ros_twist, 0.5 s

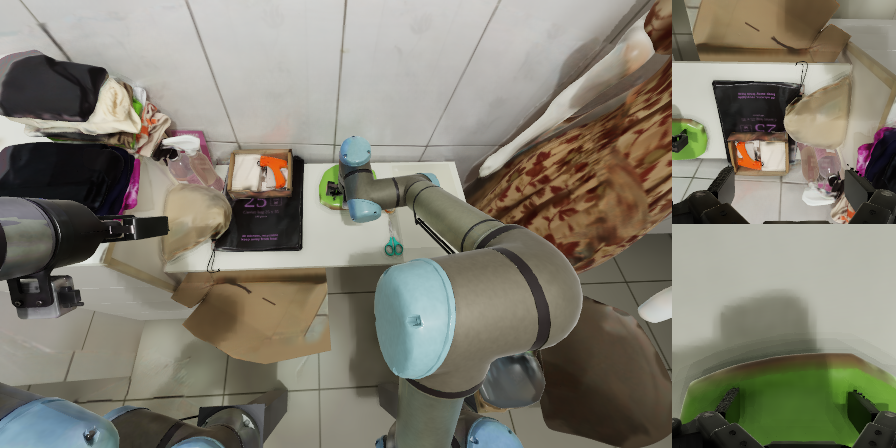R 665 -60 39, 18 -2 -98, 10 100 0, 87. L 381 327 443, 50 -1 -87, 0 100 -2, 88. Camera 175 33 850, 44 -5 -90, -5 -100 3

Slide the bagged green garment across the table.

right_twist: {linear: {x: -0.052, y: 0.003, z: -0.002}, angular: {x: 0.00, y: 0.00, z: -0.06}}
right_gripper: {position: 0.087}
left_twist: {linear: {x: 0.000, y: 0.000, z: 0.000}, angular: {x: 0.00, y: 0.00, z: 0.00}}
left_gripper: {position: 0.088}
